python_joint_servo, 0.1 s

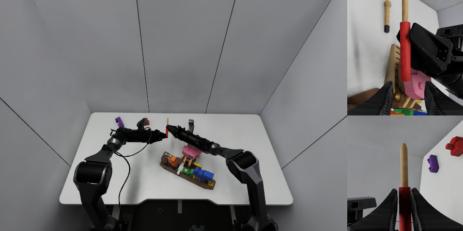R joints 29 130 -79 -39 -49 103, 468 65 171, 54 84 -6, 15 -16 -98, 12. L joints -4 104 -67 -74 52 42, 403 100 180, 31 -80 -52, -14 -58 80, 32. Camera -101 59 970, 63 -2 -77, 0 -100 2
right.servo_j([0.509, 2.266, -1.374, -0.689, -0.850, 1.798])
right.gripper.move(0.012)
left.servo_j([-0.062, 1.811, -1.162, -1.293, 0.914, 0.728])
left.gripper.move(0.032)

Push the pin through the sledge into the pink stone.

right.gripper.move(0.000)
left.servo_j([-0.093, 1.851, -1.187, -1.309, 0.876, 0.735])
left.gripper.move(0.031)
